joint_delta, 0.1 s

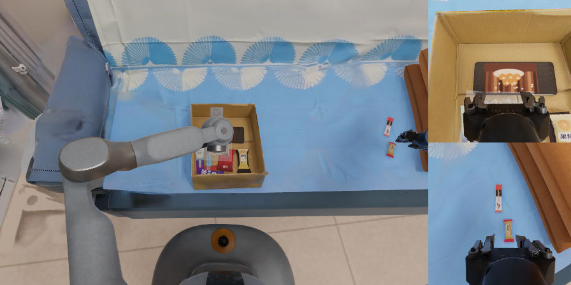R joints -114 -31 37 66 141 -39 9, 522 -668 115, 32 -16 -93, -46 -89 0, 43. L joints 158 71 -103 -84 -150 17 -64, 576 22 30, 34 1 -94, -1 -100 -2, 71. Camera 147 7 966, 41 2 -91, 1 -100 -2

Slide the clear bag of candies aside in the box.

R500500500500500500500501 L487488515456499486503501
